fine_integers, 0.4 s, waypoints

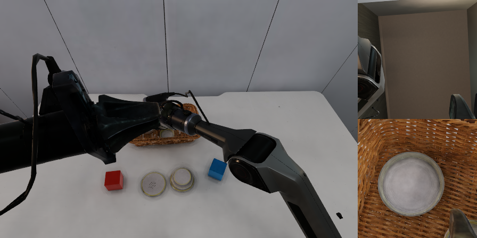R 496 61 87, 56 17 -81, 29 -96 0, 21. L 178 48 490, 22 -98 2, -4 1 100, 14. Camera 5 16 688, 64 -3 -77, -5 -100 0
49562,6106,8715,-28777,-4220,-9358,2109,17821,4821,48984,15461,1368,2038,1352

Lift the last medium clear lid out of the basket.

49842,7027,8864,-28510,-4129,-9745,1960,17818,4819,48987,15458,1379,2018,1453
